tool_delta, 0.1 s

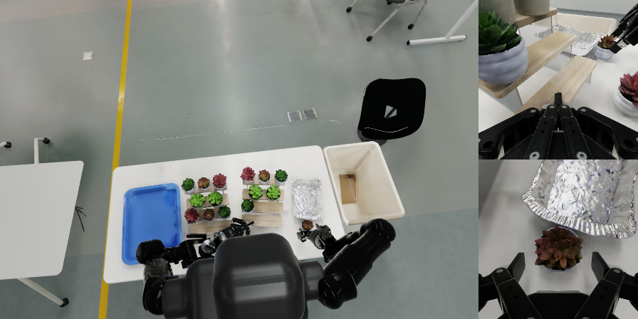R 318 1311 230, -12 86 49, 97 0 24, 83. L 41 1288 246, 78 41 47, 52 0 -85, 0. Camera 1356, -1 91 41, 100 1 0

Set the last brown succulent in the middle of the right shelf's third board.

R498500519500500500501 L498498499500499500500
